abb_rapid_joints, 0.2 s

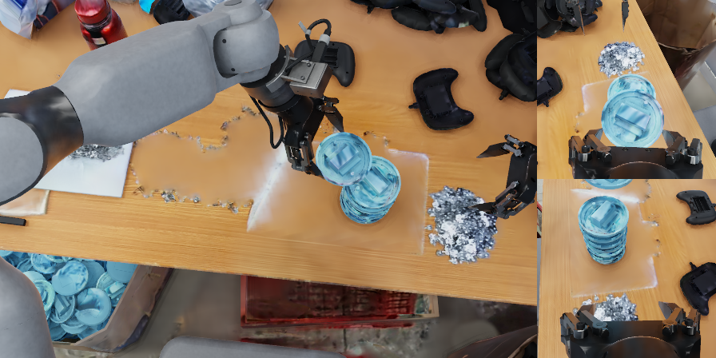R joints 78 25 -124 86 51 -4 -67, 471 -338 126, 9 46 -88, 99 -14 3, 87. L joints 118 77 -78 -78 -80 11 56, 481 -97 162, -15 -48 -86, -95 30 0, 83. Camera 113 -35 1142, 31 3 -95, 11 -99 0
T_ROB_R: MoveAbsJ [77.8,24.9,-124.4,85.7,51.0,-3.8,-66.7], vmax, fine, tool0;
T_ROB_R: g_MoveTo 86.6;
T_ROB_L: MoveAbsJ [118.2,77.5,-78.5,-78.3,-79.7,11.1,56.4], vmax, fine, tool0;
T_ROB_L: g_MoveTo 82.8;

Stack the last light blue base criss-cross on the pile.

T_ROB_R: MoveAbsJ [77.9,25.0,-124.5,85.7,51.0,-3.8,-66.7], vmax, fine, tool0;
T_ROB_R: g_MoveTo 87.8;
T_ROB_L: MoveAbsJ [118.9,78.7,-78.8,-76.3,-79.0,9.7,58.3], vmax, fine, tool0;
T_ROB_L: g_MoveTo 75.6;
